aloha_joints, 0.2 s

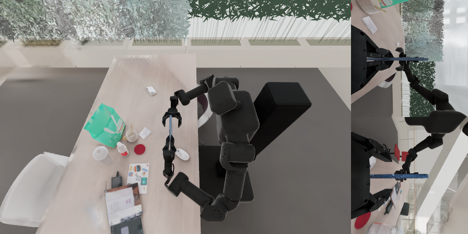R joints -1 -48 24 -101 -43 -14 64, 344 -72 216, 1 100 1, 100 -1 0, 95. L joints -9 44 -34 -104 38 -7 -56, 341 6 215, -1 -100 0, -100 1 0, 10. Camera 280 528 1220, 3 -57 -82, -100 -5 0
[-0.162, 0.775, -0.599, -1.824, 0.657, -0.122, -0.979, 0.09, -0.018, -0.840, 0.426, -1.763, -0.751, -0.241, 1.120, 0.88]

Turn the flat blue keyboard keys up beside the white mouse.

[-0.159, 0.774, -0.598, -1.823, 0.656, -0.129, -0.978, 0.00, -0.019, -0.837, 0.427, -1.758, -0.752, -0.244, 1.124, 0.88]
